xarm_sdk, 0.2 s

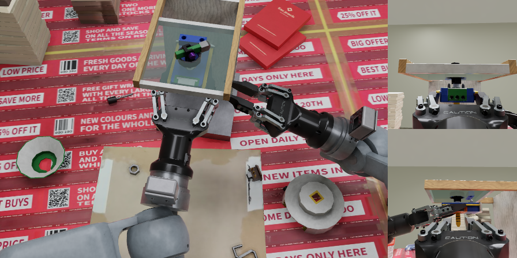R 552 -83 245, 34 88 34, 93 -36 0, 27. L 583 -21 278, 92 -27 27, -28 -96 0, 65. Camera 126 24 840, 51 -6 -86, -11 -99 0
right.set_servo_cartesian([552.0, -83.3, 244.6, -0.6, -70.1, -110.7])
right.set_gripper_position(224)
left.set_servo_cartesian([583.3, -21.2, 277.6, 0.2, -74.5, 163.5])
left.set_gripper_position(547)

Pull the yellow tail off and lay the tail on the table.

right.set_servo_cartesian([559.8, -65.6, 243.8, -0.9, -69.9, -110.4])
right.set_gripper_position(217)
left.set_servo_cartesian([583.2, -21.1, 277.6, 0.1, -74.5, 163.5])
left.set_gripper_position(417)
